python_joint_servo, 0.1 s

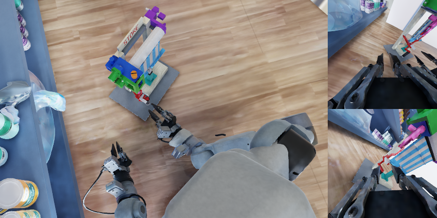R joints -72 57 -25 84 -10 -9 57, 402 -183 174, 99 -5 -16, 9 -65 75, 35. L joints 80 -62 6 -103 -39 3 -15, 396 27 197, 78 -42 -46, -27 -90 35, 17. Camera 116 44 1433, 19 -20 -96, -72 -69 0
right.servo_j([-1.260, 1.003, -0.434, 1.468, -0.166, -0.150, 0.997])
right.gripper.move(0.035)
left.servo_j([1.396, -1.074, 0.107, -1.806, -0.680, 0.058, -0.255])
left.gripper.move(0.017)

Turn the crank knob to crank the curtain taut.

right.servo_j([-1.281, 1.006, -0.412, 1.453, -0.092, -0.008, 0.988])
right.gripper.move(0.036)
left.gripper.move(0.016)
